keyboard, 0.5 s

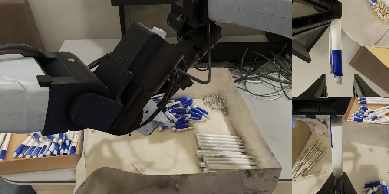R -15 345 395, -74 55 -38, -39 11 91, 8. L -66 291 373, -14 43 89, -69 60 -40, 32. Camera 492, -2 67 74, 100 3 0

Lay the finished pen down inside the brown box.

R> d1 x8 L> r1 x22
